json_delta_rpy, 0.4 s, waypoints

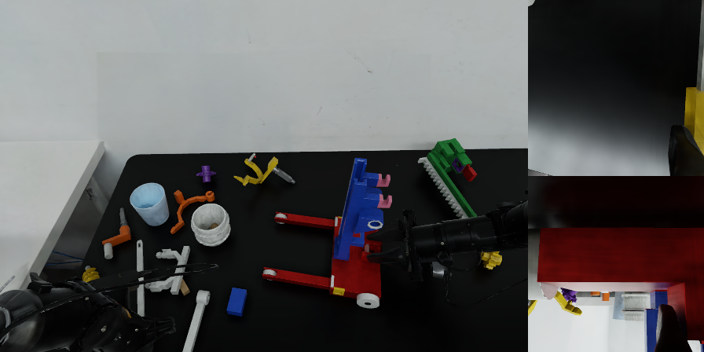R 352 -170 56, 18 84 -51, -98 21 0, 36. L 189 257 50, 14 4 -99, 26 -97 0, 18. Camera 20 25 635, 68 3 -73, -1 -100 -4

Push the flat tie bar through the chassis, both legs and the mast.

{"right": {"grip": 0.00}, "left": {"position": {"x": 12.7, "y": -141.1, "z": 68.1}, "rotation": {"roll": -9.5, "pitch": -7.8, "yaw": -1.8}, "grip": 0.00}}
